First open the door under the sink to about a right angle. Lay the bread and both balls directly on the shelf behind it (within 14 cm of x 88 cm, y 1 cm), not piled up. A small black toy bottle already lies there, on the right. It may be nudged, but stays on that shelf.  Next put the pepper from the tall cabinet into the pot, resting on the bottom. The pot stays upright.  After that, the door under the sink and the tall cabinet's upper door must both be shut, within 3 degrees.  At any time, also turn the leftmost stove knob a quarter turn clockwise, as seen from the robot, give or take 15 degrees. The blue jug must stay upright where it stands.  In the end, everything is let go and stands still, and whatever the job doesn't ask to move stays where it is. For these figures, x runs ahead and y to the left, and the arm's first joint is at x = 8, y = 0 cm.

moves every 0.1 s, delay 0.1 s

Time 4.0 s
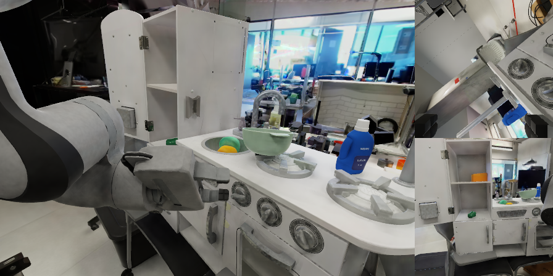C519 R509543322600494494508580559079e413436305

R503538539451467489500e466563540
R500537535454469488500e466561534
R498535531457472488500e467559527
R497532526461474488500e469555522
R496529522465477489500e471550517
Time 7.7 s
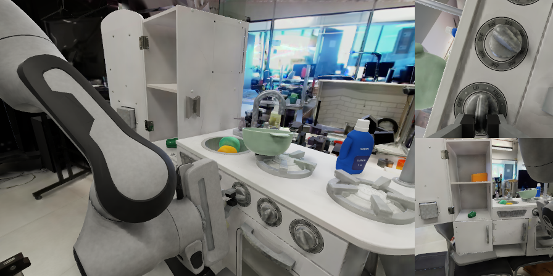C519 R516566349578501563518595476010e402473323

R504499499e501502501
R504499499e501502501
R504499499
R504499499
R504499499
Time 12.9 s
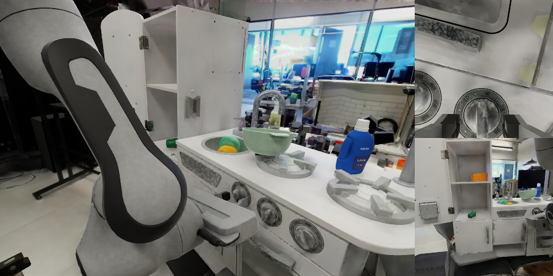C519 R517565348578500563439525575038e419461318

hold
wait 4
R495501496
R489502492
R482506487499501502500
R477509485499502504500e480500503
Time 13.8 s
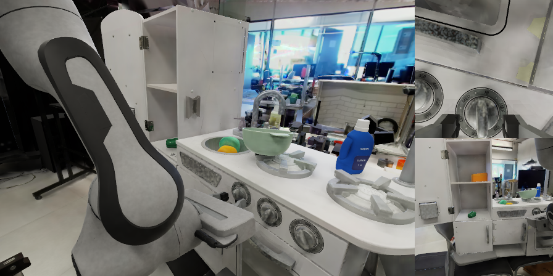C519 R516566347578501563439525575038e419460318

R473521489499503510500e480502503
R470532494499504515500
R469545509499505522500
R471553521499505526500
R479549534500504524500
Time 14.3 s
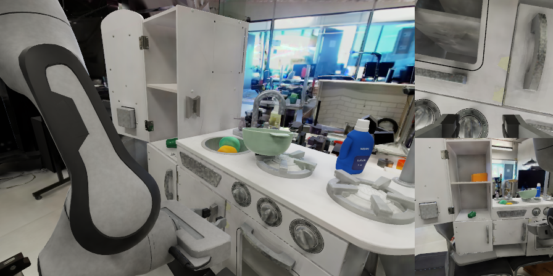C519 R505576345578516560438516577038e416460319

R488544543501503521500e505520506
R501536541501502516500e507525507
R510533537501501511500
R516530528500500507500
R519529522500499505500
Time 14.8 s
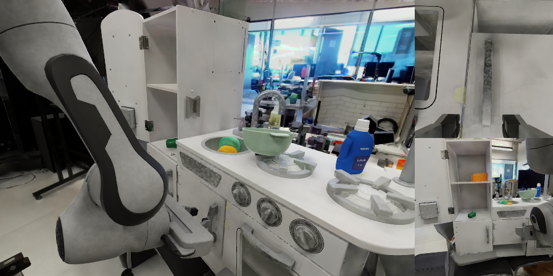C519 R499587359575532558438502579038e418463319

R518527516499499504500
R516524513499499504500
R511520510499499503500e499525507
R507517507499499503500e496521506
R504514505
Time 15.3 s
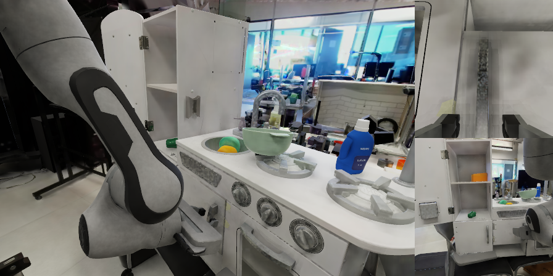C519 R504591363575533558439500579038e420468320

R504512504
R503511503
R503510503
R502509503499498501471
R501507503500498500471
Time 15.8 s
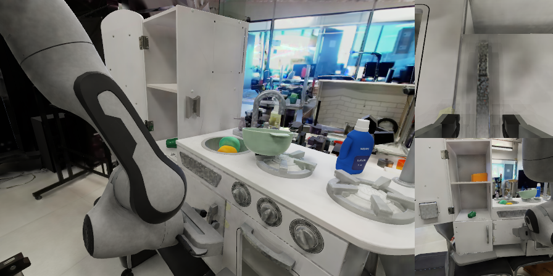C519 R505593363574535558439500579030e420470321

R500504502500499500487
R500503500
R500503500
R500503500
R500503500500500500505
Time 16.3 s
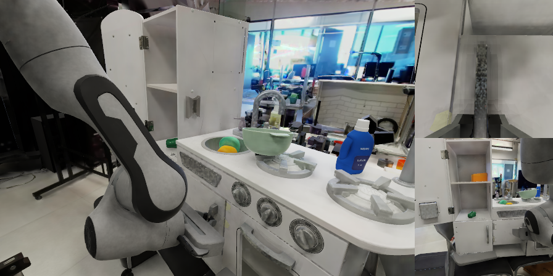C519 R505594364573534559438500578012e418471322

R500503500
R500503500
R500503500
R500503500
R500503500
R500503500
R500503500
R497503498500502500500
R494503496500504500500
R486503491500510500500
R478503487499515500500
R470503483499518500500
R464503481498520501500
R460503481498521502500
R457503482498521503500
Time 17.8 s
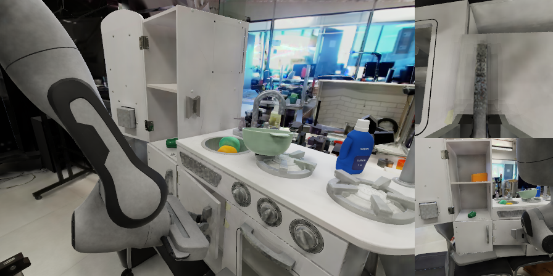C519 R499594361583532545452500588012e413471322

R456502484498521503500
R456502486499521503500
R455502489498521503500
R456502491498521503500
R456502494498521503500
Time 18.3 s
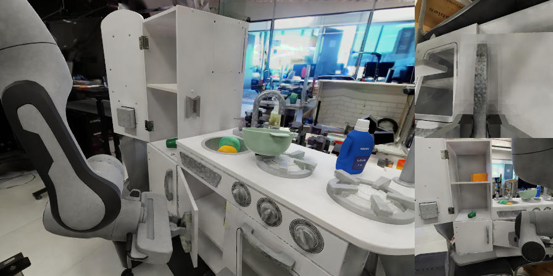C519 R487594356592532523476499597012e407468322

R456502496499520503500
R457501498498520502500
R458501500498520502500
R460501502498521502500
R461501504498521502500
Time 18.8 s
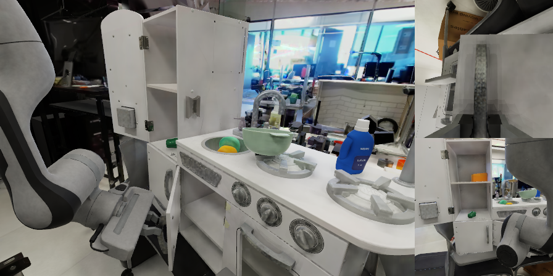C519 R472594355594533500501498600012e404466321

R462501506498521502500
R464501507497521502500
R467500508496522502500
R469500509496522502500
R471500510496522502500
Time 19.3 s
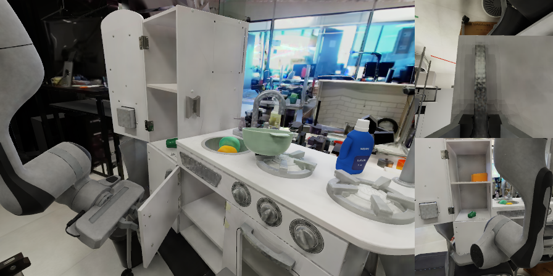C519 R458594359591534478525496597012e402468322

R472500511495523502500
R473500513495523502500
R473500514495523503500
R474500516495523503500
R474500517496524503500
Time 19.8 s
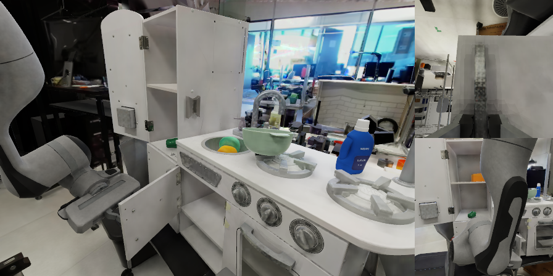C519 R447594365584534457547495588012e401476323

R475500519496524504500
R475500520496524504500
R478499519496523504500
R481499518495522504500
R485499514496519504500
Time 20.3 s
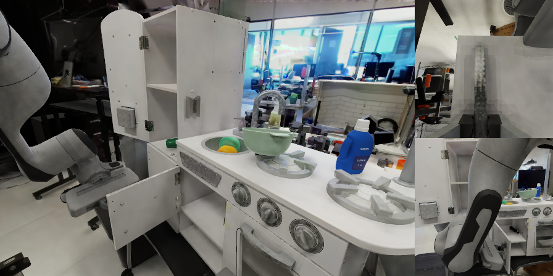C519 R438594373572534439566495575012e401489324

R488499510496516504500
R492499505496512505500
R495499501496509505500
R497499498496507506500
R498499497497505506500
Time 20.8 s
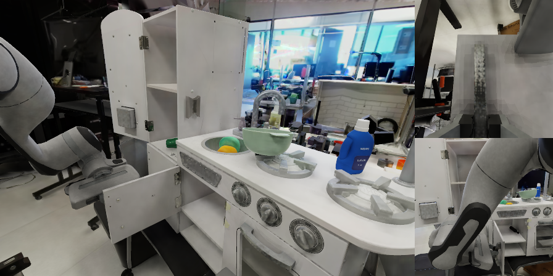C519 R435595377565533431574494567012e401501323

R499499496497505506531
R499499495497505506531
R499499495497505506521
R499496496497504506500
R500494498497503505500
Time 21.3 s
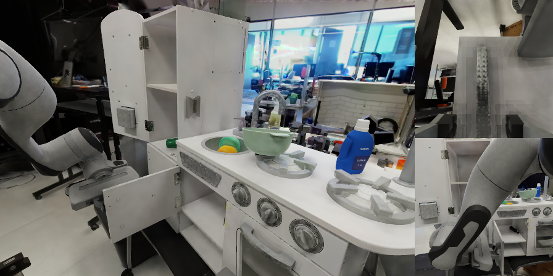C519 R435596376563534430576496565044e402503323

R499494500498502503500
R498495500
R498496500
R498498500
hold
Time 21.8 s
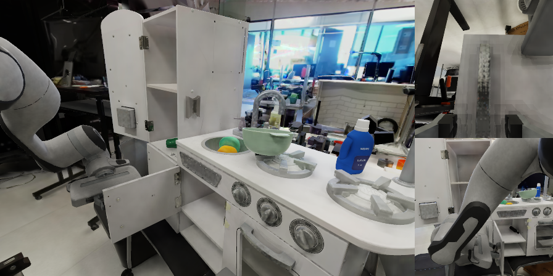C519 R435595376559535427578500563043e403503323

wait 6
R494493507501499500500
R489488514503499500500
R486477519509500499500
R485468522515500499500
R491459518523503498500
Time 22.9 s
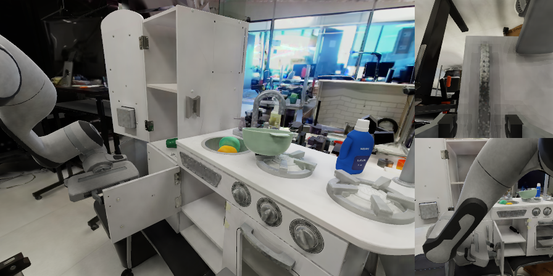C519 R432591380560537429577497564043e402500323

R498452511529505498500
R516444499534510497500
R530438487537514496500
R550438473534521495500
R563444458530526494500
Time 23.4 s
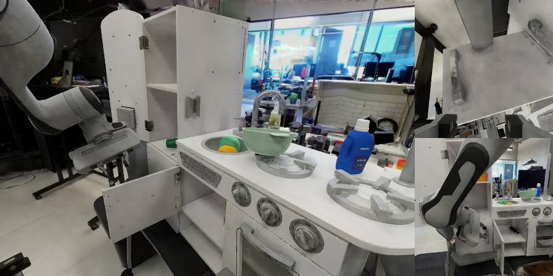C519 R435571391558559445580469551043e406473322

R572456451527528494507
R575462456526528494507
R572463462526526494507e525442462
R568464468527524494500e521449462
R564463472528521493505
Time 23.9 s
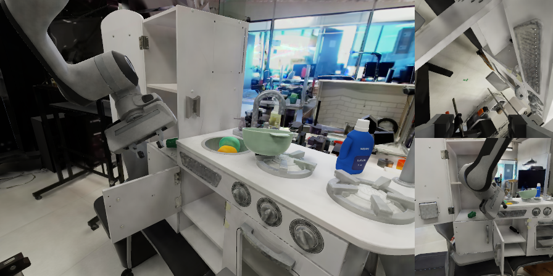C519 R465552378546572448587451510049e419446311

R562464475529519493500
R557466478528518494505
R554469481527517494500
R551472486525517495505
R549474490524517495500
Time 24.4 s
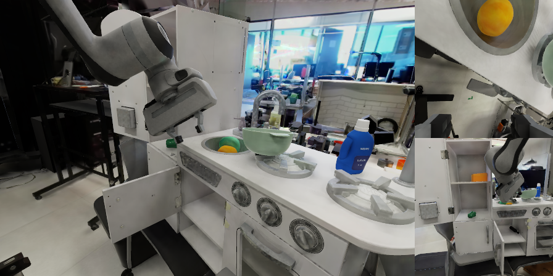C519 R492538371543582463580446474054e426433299

R549477495523519496500
R549478499522521497500
R549481503521522497500
R551481507519523497500
R549485511517522498500
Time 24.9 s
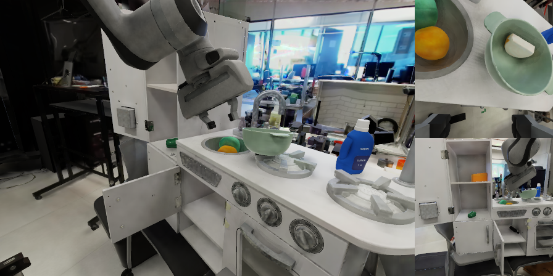C519 R512527367539589476566455440055e432429293

R548488514516521498500
R548494516515521498500
R548499517514521498500
R544505516511518498500
R540509515509516498500
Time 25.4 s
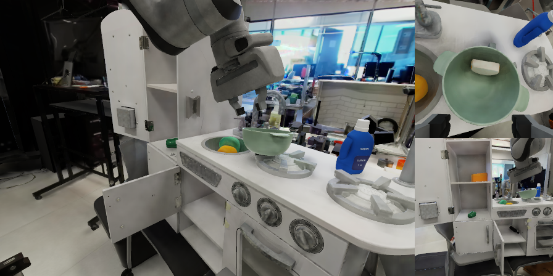C519 R528521368534593483548467419055e437432293

R533514513507513499500
R527517512505510499500
R519515510503507499500
R514511509502504499500
R510507509502503499500
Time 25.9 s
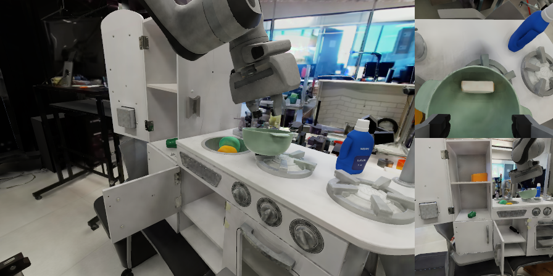C519 R535525370532593484540471413055e442437295

R508505508502503499500
R507504507502503499500
R507504506502503499500
R506505505
R504504504
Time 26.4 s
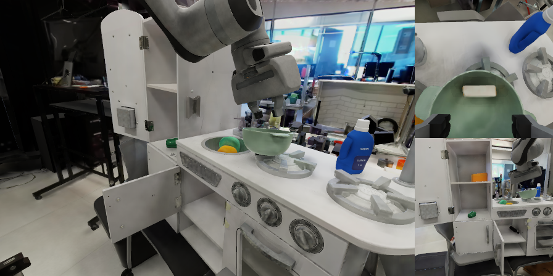C519 R536525371533593484538472412055e443439296

R502503503
R501501502
hold
hold
hold
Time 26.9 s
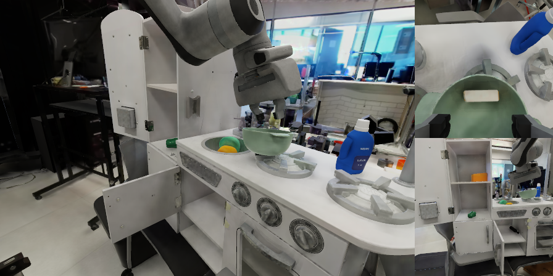C519 R537526372533593485537472411055e444440297

R499499499
R498499499
R498499499
R499499499
R499499498
R499499498
R499499498
R499499498
R499499499
R499499499
R499499499
R499499499
R499500499
R498500498
R498500498
R499500499
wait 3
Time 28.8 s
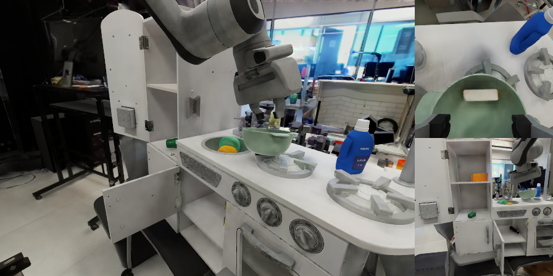C519 R537526372533593485537473411055e444440297

R502507500
R504513499501499499500
R506519498502499498500
R508523498503498497500
R510525497503499497506
R511526497502499497506
R512525498502499497500
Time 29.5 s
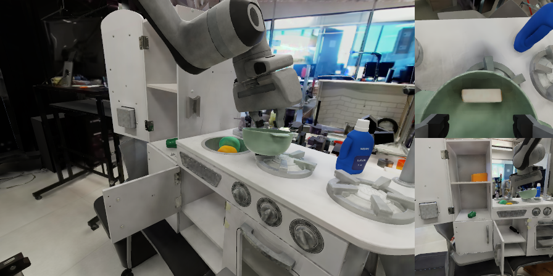C519 R537532370534593488538475411058e444440297

R513524499501499497500
R512521500
R512518501
R510513502
R509509503
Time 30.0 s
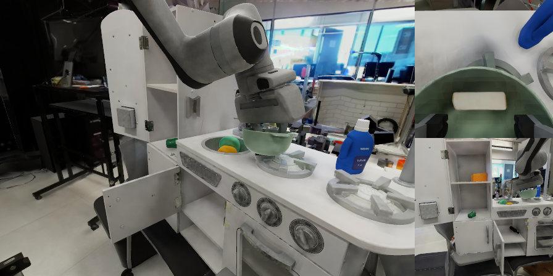C519 R539539369534593490538476411060e446442297

R508506504
R508504504
R508504504
R508504504
R508503503500500498495
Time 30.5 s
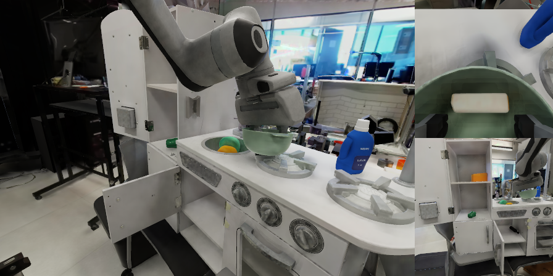C519 R540539369535593490539476411060e446443298

R506502503500500498495
R504501502500501499495
R502501501500501499495
R501501500500501500495
R501501500499500500495
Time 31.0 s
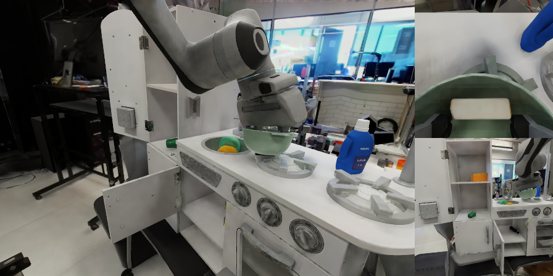C519 R541540370536593490538476411052e447444298

R500501500499500500509
hold
hold
hold
hold
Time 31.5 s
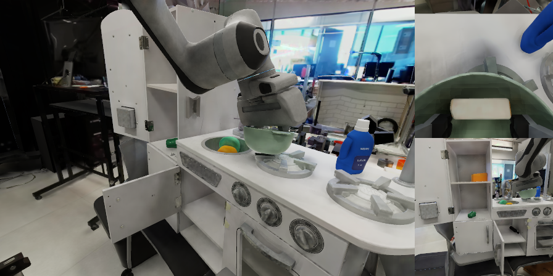C519 R541540370536593490538476411052e447445298

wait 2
R499501499
R499501499
R499501499
R498500498
R496498498
R495497497
R494496497
R491490496
R489484496
R485476496
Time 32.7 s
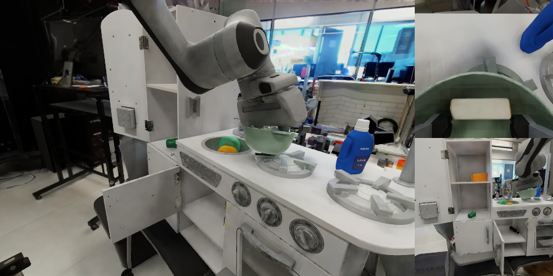C519 R541540370536593490538475411052e447444298

R482467496
R481462495
R480461493
R482469492
R485478491
